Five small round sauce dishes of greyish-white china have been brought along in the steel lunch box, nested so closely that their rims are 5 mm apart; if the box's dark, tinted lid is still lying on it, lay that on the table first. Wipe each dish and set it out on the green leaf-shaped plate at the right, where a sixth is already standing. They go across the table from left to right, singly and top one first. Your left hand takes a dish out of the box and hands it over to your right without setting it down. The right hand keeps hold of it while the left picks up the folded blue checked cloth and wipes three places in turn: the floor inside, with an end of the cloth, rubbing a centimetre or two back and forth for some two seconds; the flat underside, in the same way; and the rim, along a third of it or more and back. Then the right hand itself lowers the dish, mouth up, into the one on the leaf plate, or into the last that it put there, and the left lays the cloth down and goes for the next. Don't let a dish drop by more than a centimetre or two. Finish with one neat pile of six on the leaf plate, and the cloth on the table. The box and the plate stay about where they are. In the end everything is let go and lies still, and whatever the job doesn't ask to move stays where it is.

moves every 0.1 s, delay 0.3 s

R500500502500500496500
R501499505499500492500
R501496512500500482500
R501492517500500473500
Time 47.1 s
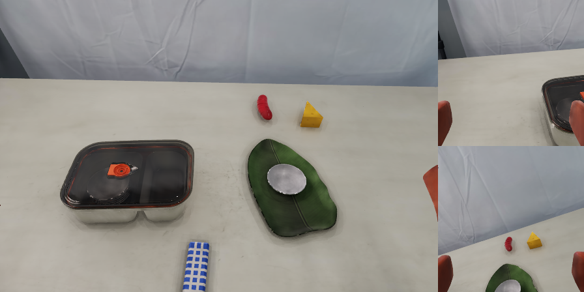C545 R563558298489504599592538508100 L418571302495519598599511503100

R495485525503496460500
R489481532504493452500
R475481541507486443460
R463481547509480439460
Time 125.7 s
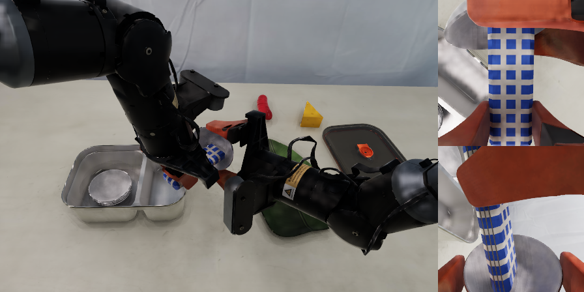C545 R496582333426521564498404528078 L486584321515598513569499428033

L499505502
L499511501
L499514500
L499515500
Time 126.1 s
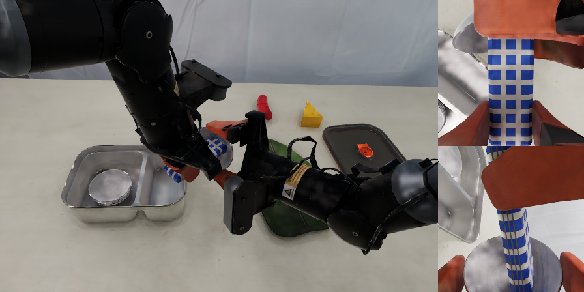C545 R496582333426521564498404528078 L486581321515598514569499428033

L499515500
L500508501
L500501503
L501496504
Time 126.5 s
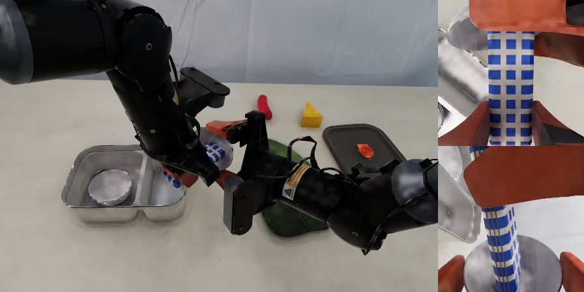C545 R496582333426521564498404528078 L486584321515598513569499428033

L501492505
L500490506
L500490506
L500494505
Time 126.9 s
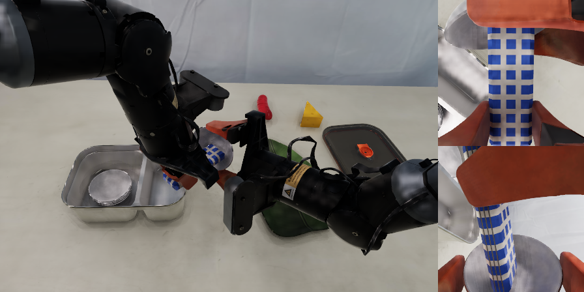C545 R496582333426521564498404528078 L486584321515598513569499428033

L499498504
L499501504
L499502504
L499501504
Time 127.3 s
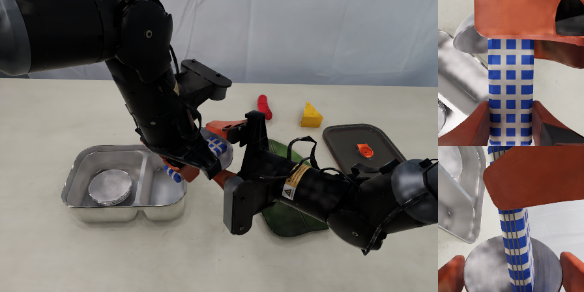C545 R496582333426521564498404528078 L486581321515598514569499428033

L499501504
L499502503
L499501503
L500501503
L500501502
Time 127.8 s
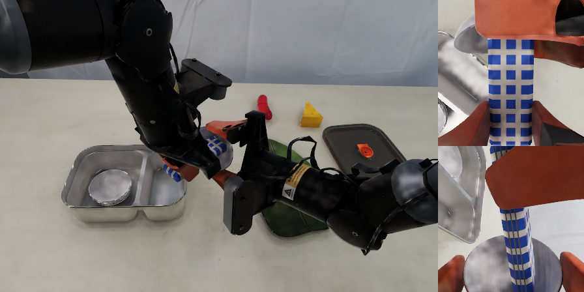C545 R496582333426521564498404528078 L486581321515598513568500427033

L500501502
hold
hold
L497501498
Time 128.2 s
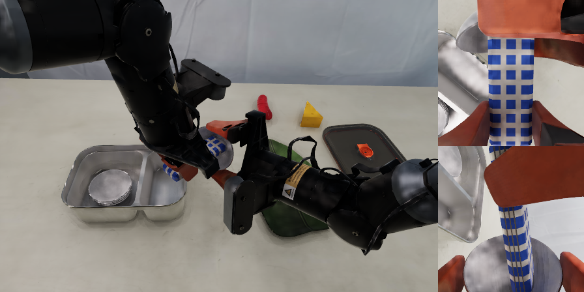C545 R496582334426521564498404528078 L486581322514598513568500427033

L494503494501500498490
L485506486502500497490
L478508477504501496490
R500500500496501503490 L473508469504501496490
R500500500492502507490 L471509466504502495490
R500500500481504515490 L474508469503502495490
R500500501473506523490 L478507473503502496490
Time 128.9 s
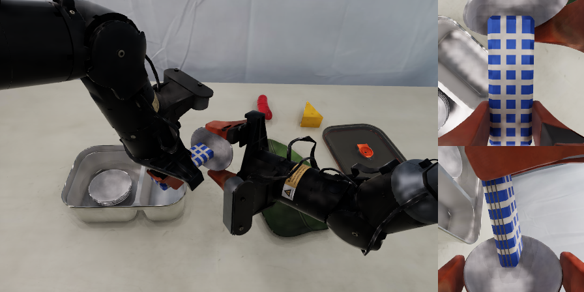C545 R496582333426521564498404529078 L480584319517597517570500428033

R500501501461509532490 L486504481502502497490
R501501501453511538490 L492502486501502498490
R501502501444513545490 L497500491
R501502501439514550490 L499499492
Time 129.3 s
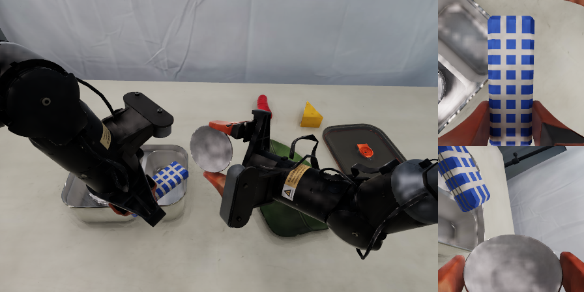C545 R495582333425520563516413547078 L472587311521595521570500428033

R501502501435515553490 L500499493
R501502501433516554490 L500499493
R501504501434515552490 L500500493
R502505501436515551490 L500500493
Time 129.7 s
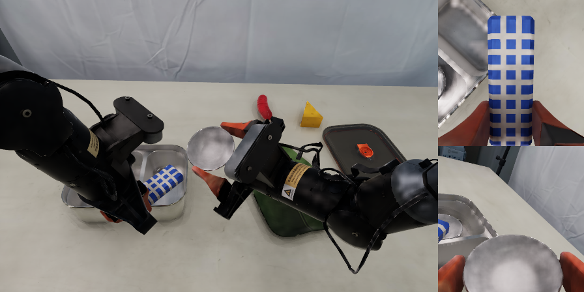C545 R495581333425520563557472577078 L470587310523595522570500428033

R503505502443514545490 L500500495
R503505502448513541490 L501500497
R503505502459510532490 L507500503
R503505501467508526490 L512499509
